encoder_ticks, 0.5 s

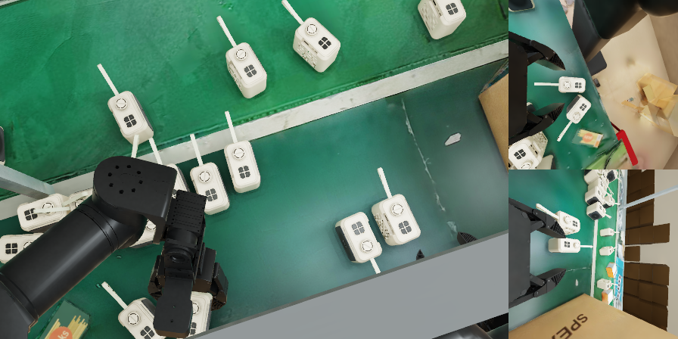R joints 110 -23 -6 -159 -8 -15 -19, 146 -251 136, 87 0 -50, 0 -100 1, 71. L joints 62 145 50 -110 15 -59 -78, 229 178 147, -40 24 -88, 51 86 0, 75. Camera 244 53 1150, 14 -6 -99, -40 -92 0
3303,1790,1980,238,1954,1874,1837,71,2759,3694,2622,793,2222,1372,1160,75

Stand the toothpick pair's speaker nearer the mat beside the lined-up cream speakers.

3303,1790,1980,238,1954,1874,1837,71,2871,3693,2637,799,2087,1405,1214,75
